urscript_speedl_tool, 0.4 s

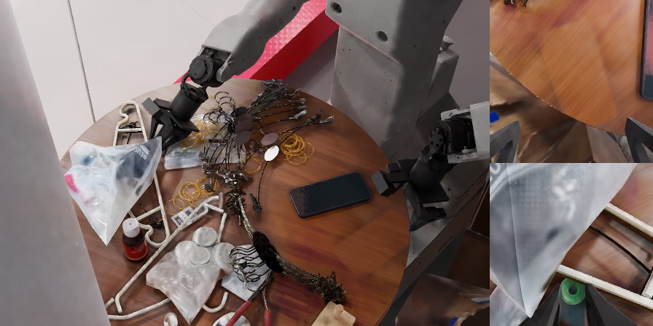R -200 1445 1113, -58 68 -45, -61 0 79, 21. L 310 1332 869, -29 95 -10, -32 1 95, 89. Camera 1459, 0 81 59, 100 0 0

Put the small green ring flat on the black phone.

speedl(in_tool([0.001, 0.002, -0.017, -0.01, 0.02, 0.00]), a=5) # right
rq_move(213) # right
speedl(in_tool([0.000, 0.000, 0.000, 0.00, 0.00, 0.00]), a=5) # left
rq_move(0) # left
